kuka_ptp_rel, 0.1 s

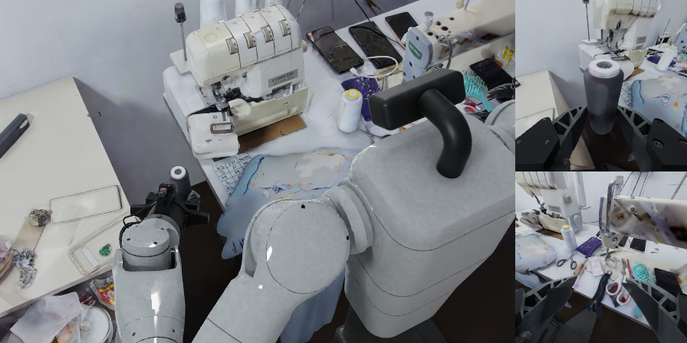R joints -132 -75 149 -123 12 28 68, 262 -405 133, 77 30 -57, 37 -93 2, 79. L joints 141 -34 -113 -121 -43 12 -19, 360 259 91, 72 -48 -50, -56 -83 0, 40. Camera -357 428 1178, 52 -25 -81, -43 -90 0

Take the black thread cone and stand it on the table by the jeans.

R: PTP_REL {A1 -0.04, A2 0.00, A3 -0.12, A4 -0.13, A5 0.03, A6 0.01, A7 0.01}
L: PTP_REL {A1 -3.30, A2 1.84, A3 4.50, A4 -1.62, A5 0.39, A6 1.04, A7 1.55}
L: GRIP(0.5)
